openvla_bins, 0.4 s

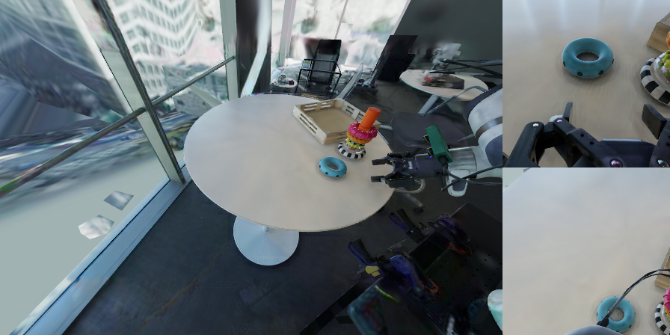R 424 11 595, -73 11 68, 48 -63 61, 88. Camera 466, 2 -69 -72

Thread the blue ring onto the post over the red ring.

89 133 122 129 143 143 255
